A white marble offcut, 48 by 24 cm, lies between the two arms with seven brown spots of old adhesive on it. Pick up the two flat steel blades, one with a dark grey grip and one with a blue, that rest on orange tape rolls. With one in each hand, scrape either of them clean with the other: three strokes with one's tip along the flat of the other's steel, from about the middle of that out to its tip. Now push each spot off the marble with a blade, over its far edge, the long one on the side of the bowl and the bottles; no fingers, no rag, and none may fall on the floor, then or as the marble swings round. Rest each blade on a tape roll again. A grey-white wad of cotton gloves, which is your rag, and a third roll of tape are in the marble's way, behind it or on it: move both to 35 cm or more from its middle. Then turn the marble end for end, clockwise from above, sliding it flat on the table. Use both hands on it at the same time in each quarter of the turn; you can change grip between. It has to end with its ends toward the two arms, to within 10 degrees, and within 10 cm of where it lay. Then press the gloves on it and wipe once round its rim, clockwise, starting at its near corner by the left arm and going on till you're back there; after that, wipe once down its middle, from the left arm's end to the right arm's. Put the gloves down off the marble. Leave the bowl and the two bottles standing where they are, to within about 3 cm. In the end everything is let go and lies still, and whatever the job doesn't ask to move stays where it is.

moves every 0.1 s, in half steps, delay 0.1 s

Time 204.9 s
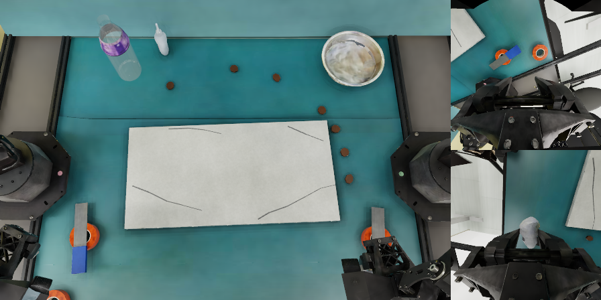C573 R559678239479597491486506599042 L403664245499600500457499410061

R425484509488506508490
R428484507488506508490
R419484508488504510490
R404484515488506512490
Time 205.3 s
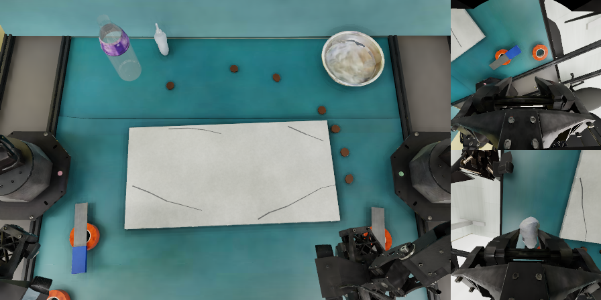C573 R548678242477596487487510599042 L403664245499600500457499410061

R425484513490506510490
R423482511490506512490
R417482509488504512490
R403482517488506512490
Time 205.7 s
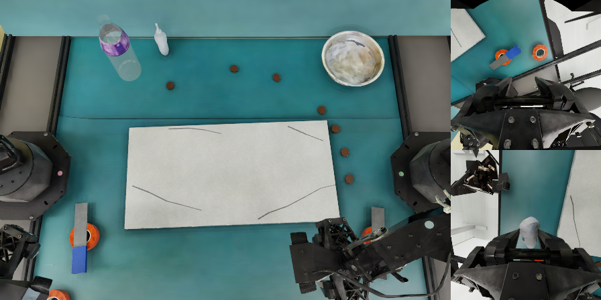C573 R537678245473595484487513598042 L403664245499600500457499410061

R422480514490506510490
R422480514490506512490
R412480513487504514490
R401482521487506514490
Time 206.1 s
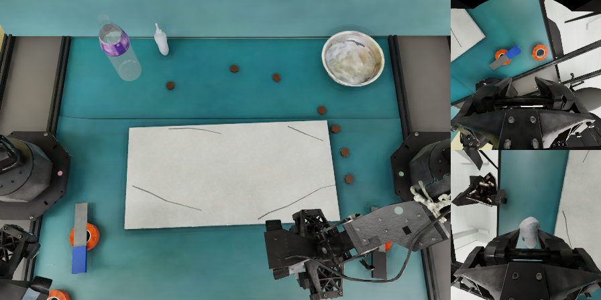C573 R526678248470593480488517598042 L403664245499600500457499410061

R422480518490506512490
R422480518492506513490
R412478515489504514490
R401482521489506514490
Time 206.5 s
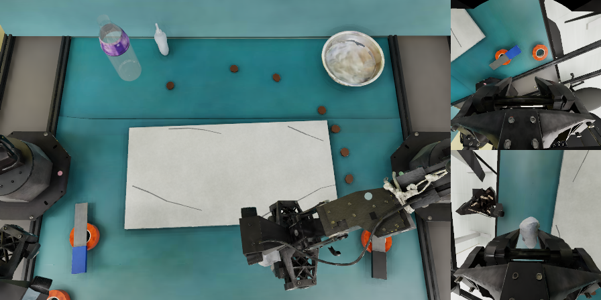C573 R515679252467591477488520597042 L403664245499600500457499410061

R419478520490508512490
R419476520490506512490
R413478519489504514490
R400476525489506516490
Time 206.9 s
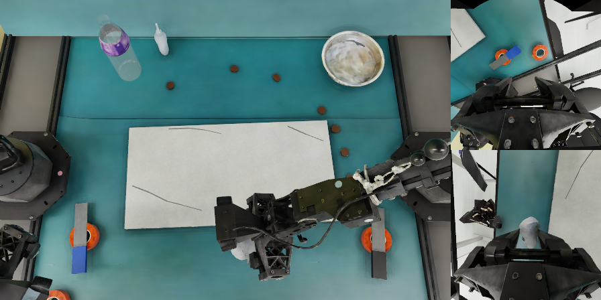C573 R503680255464589473488524596042 L403664245499600500457499410061

R422476525492506513490
R420474524492506513490
R410474524491506515490
R400476527489506516490
